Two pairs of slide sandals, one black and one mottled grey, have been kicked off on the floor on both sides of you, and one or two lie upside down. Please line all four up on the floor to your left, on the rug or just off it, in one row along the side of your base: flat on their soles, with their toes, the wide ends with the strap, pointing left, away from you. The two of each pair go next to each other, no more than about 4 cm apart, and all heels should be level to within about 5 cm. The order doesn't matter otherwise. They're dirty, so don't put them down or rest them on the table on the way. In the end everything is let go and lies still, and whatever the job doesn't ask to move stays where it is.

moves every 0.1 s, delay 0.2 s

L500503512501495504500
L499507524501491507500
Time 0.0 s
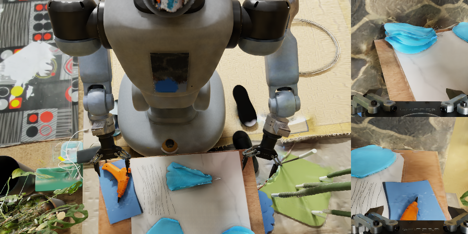C572 R443748267510561421401500487104e428669410 L578750267478561424404498527104e583666407

L500513545504483513500
L502517557507478517500
L505522566514474519500e469467527
L508524566518472519500e480466521
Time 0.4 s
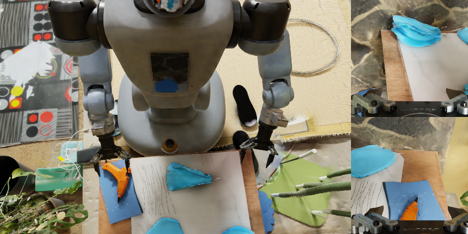C572 R443748267510561421401500487104e428669410 L578754282483561423402480505104e573660415

L506528563521474517500
L505533559523475515500
L509538549524476512500e491503500
L509544544525477510500e499515493
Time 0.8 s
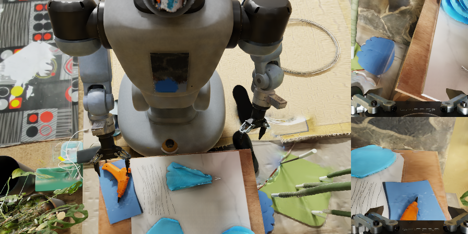C572 R443748267510561421401500487104e428669410 L581766308493580440417462459104e563654421

L506554536525480507500
L505562530526480505500
L505559520523484503500e496554466
L506554512521487501500e509548463
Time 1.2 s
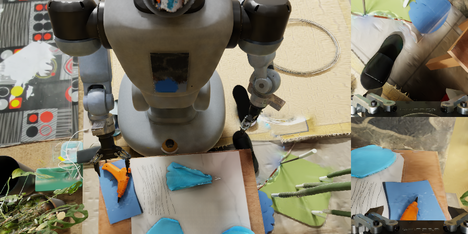C572 R443748267510561421401500487104e428669410 L584784324498595469436475427104e559661417

L505542510517493500500
L499532504512495501500
L500517503506498501500e511512486
L498506499e511502496
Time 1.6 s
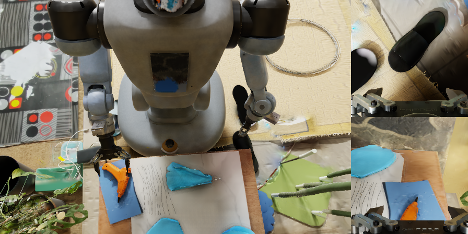C572 R443748267510561421401500487104e428669410 L587803331500600496449497414104e558678405

L502501501
L499501502
L499501502
hold
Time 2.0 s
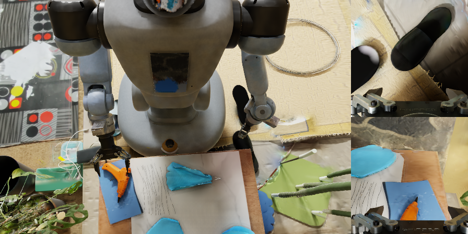C572 R443748267510561421401500487104e428669410 L587806331500600499450499413104e561681402

hold
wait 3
L502505510500503499500
L504510519499506497500
L508518538500511497500e538475514
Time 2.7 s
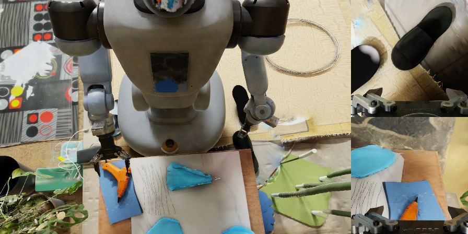C572 R443748267510561421401500487104e428669410 L587806331500600498449498414104e564679403

L508523549501515499500e550470512
L514526563504519500500
L512527566504520502500
L515526567504520502500e541481494
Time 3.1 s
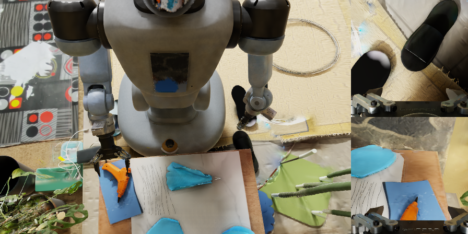C572 R443748267510561421401500487104e428669410 L591815347502600497433499426104e577671406

L516526568505520503500e538487489
L516526568505522504500
L518525566504522504500
L515529551503518503500
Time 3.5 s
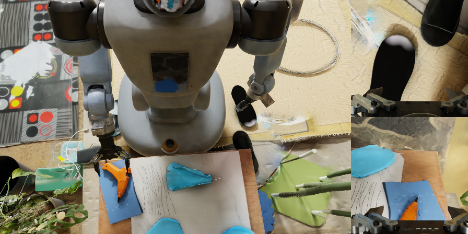C572 R443748267510561421401500487104e428669410 L596824368497600500416498445104e589666404

L512532540503515503500
L506531517502508502500
L505528505
L500517496
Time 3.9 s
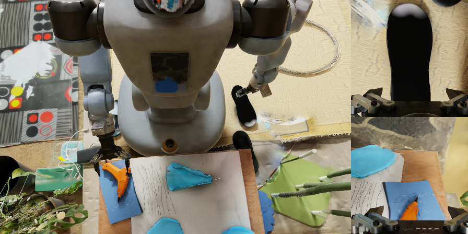C572 R443748267510561421401500487104e428669410 L601836389493600506405495468104e594671396

L498507497
hold
L499501498
L499501497
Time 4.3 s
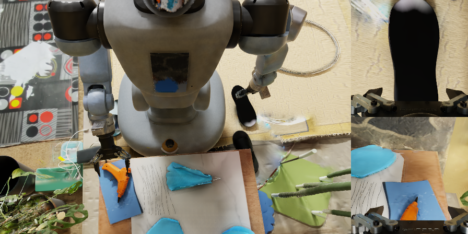C572 R443748267510561421401500487104e428669410 L602840388493600506406495467104e592676392

L499501497
L499501497
L499501499
hold
hold
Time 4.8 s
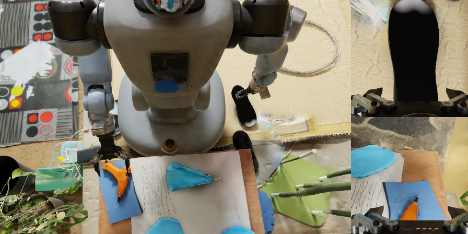C572 R443748267510561421401500487104e428669410 L601840388493600506406495468104e592676392

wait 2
L498509499501501496500
L497518499503501493500
L493515497502500496500
L498512498
L504512503
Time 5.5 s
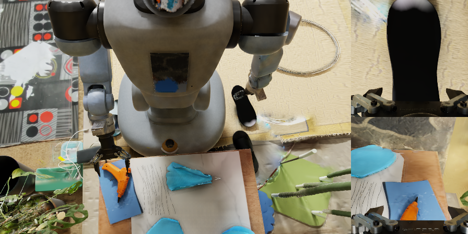C572 R443748267510561421401500487104e428669410 L599845387499600507405501468104e588680390

L501513503
L501511501
L502509501
L501508501
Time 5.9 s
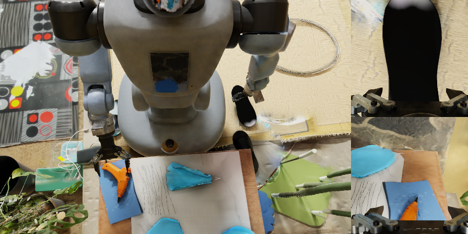C572 R443748267510561421401500487104e428669410 L600849387499600508405502468104e586684386

L501507501
L501507502
L501507501
L500504501501500500460
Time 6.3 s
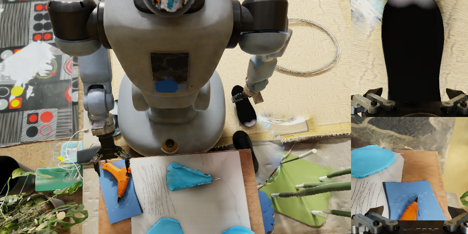C572 R443748267510561421401500487104e428669410 L601853388499600508405502468104e584688382

L501501500501500500460
L501500501500500500460
L501500501500500499460
L501499502500500499460
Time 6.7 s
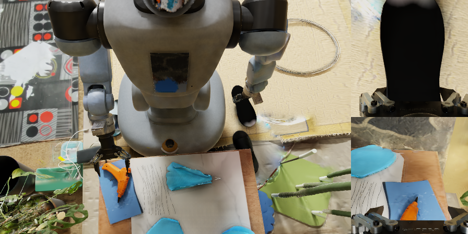C572 R443748267510561421401500487104e428669410 L600854387499600508405502468084e583689381

L501499501500500500460
hold
hold
hold
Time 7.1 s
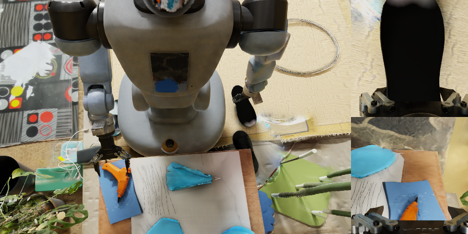C572 R443748267510561421401500487104e428669410 L600854387499600508405502469084e583689381

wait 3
R503499500500499497500 L501487501
R507498501501499495500 L501474501
R510497502501498492500e475495496 L497455498498502503490
R514496502501497489500e469494495 L491443492496504506490
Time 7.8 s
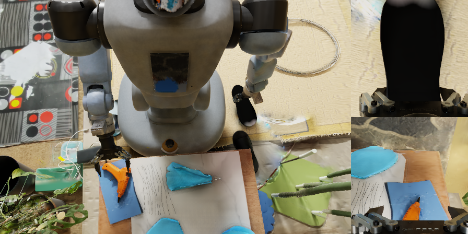C572 R444748267513561422401503487104e426669410 L601849388500600509405503468084e587683386

R516496503501496488500 L482435481492508513490
R518496504502496487500 L474432473488511519490
R517495504502496487500e484497496 L471432468487512520490
R517495504502496486500e483497495 L470434468488512520490
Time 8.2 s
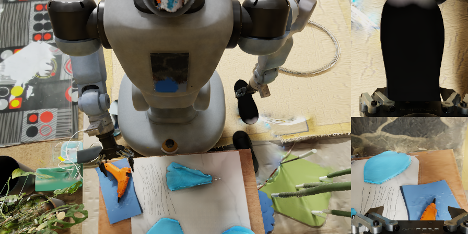C572 R451746268526559423403519483104e419668409 L596828384487599502404488476084e598665397

R517496504501496486500 L467436466489512520490
R516496503501496486500 L468438465489511519490e523462493
R516495503501496486500 L467439463489510518490e519468492
R515495503502496487500 L466441461489510518490
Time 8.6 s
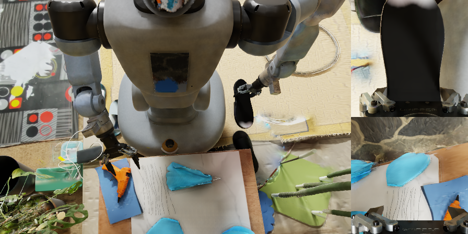C572 R459743270544552427412542477104e414667407 L583799369455589490411455498084e614644395

R515496503502496487500 L466443457489510518490
R516495503502496486500 L464445455489509518490
R516496504502496486500 L463448453491509518490
R516496504502496486500 L462450451492508518490
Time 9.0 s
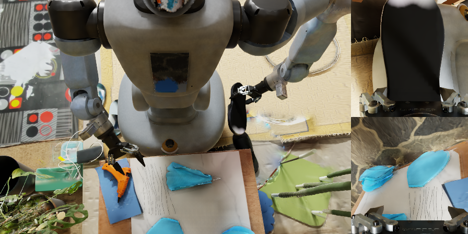C572 R466740271558543431424559474104e412669404 L569776353433573485426435517084e621635389

R516496504502496486500 L462455445492507518490
R516496504502497486500 L461458441493506518490
R516495504502497486500 L461462439495505517490
R517495504502496486500 L460464438496505517490
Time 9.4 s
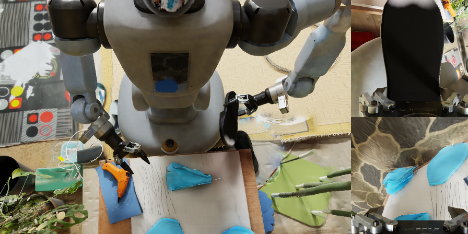C572 R473738273569532435439574471104e411672401 L554758334416552487446421530084e625638382

R516495504502496486500 L459467437497504517490e493545483
R516495504503496486500 L459469434498502517490e488551481
R516495504503496486500 L457472435499501517490
R516495503502496486500 L455473436500501517490
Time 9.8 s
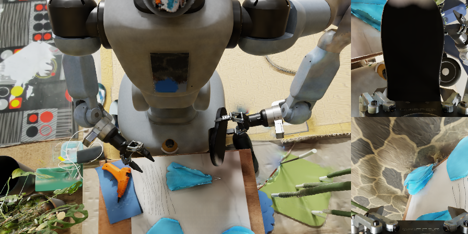C572 R480735274578518440458586471104e411676397 L538746311405531492468411533084e623653374

R516495504502496486500 L449474441501500518490
R516495504503496486500e496510485 L445475445501499519490
R515495504503497487500e495509485 L444478458502499518490e475541467
R514496504502496489500 L447481468503499516490e478532469
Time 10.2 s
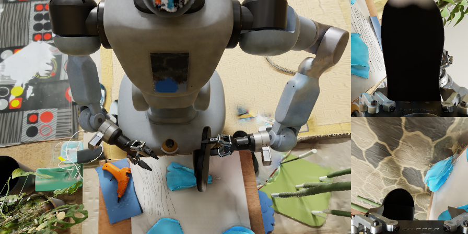C572 R486732276583505444475593471104e411680393 L522738291401511492487406531084e615671365

R510498503501497491500 L458487481502500511490
R507498501501498494500 L467489486502500509490
R504500501501499497500 L484493492501500505490
Re496500497 L494495496e502500491
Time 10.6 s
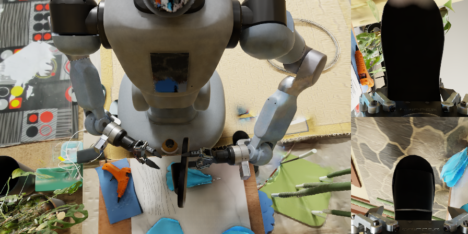C572 R491730277585494448490596473104e410683389 L503732280401493491504404527084e606684356

Re496500497 L499496498e506497493
L499497499
L499496498
L499496498
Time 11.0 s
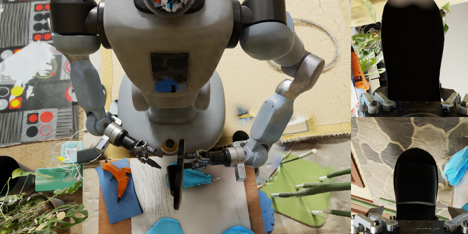C572 R491730277585492448493596473104e410683388 L500732279401491491507404526084e605685354

L499497498
L499497499
hold
hold
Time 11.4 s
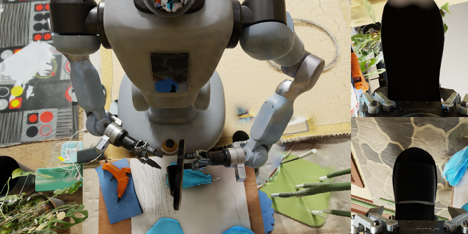C572 R491730277585492448492596473104e410683388 L500731279401490491507404526084e605685353

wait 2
R511499494
R522498489500501499500
R528495486
R527495486
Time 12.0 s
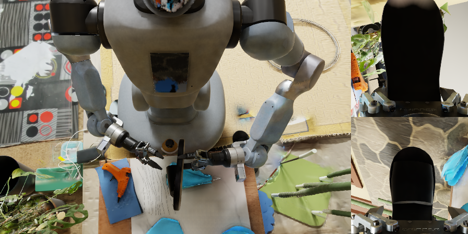C572 R494730276585493448492596473104e411684387 L500730279401490491507404526084e605685353

R521495488e502508489
R517495491e498506489
R509498496499500500460
R504497498499500499460
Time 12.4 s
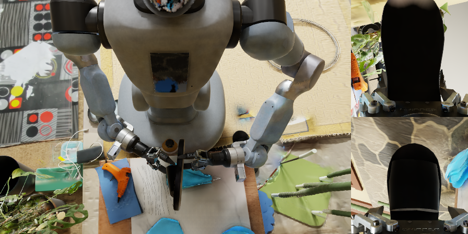C572 R504729270585492447493596474104e415689384 L500730279401490491507404526084e605685353

R502499500500500500460
R501500500500500500460
R501500500500500500460e496500498
R501500501500500500460e496500498
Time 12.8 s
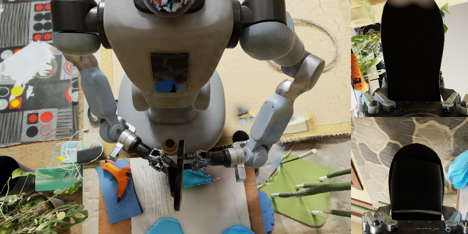C572 R505728269584491447493596472082e415689383 L500731278401490490507404526084e605685353

hold
hold
hold
L500500501500500501520
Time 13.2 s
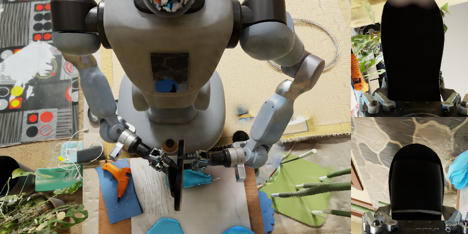C572 R505728269584491447493596472082e414689382 L500731279401490491507404526084e605685353

L501500501500500501520
R490501506 L509501501500500500517
R479501511499500501490 L520506500500499499506e518486490
R483501503490499511490 L532508498502495497500e525477497
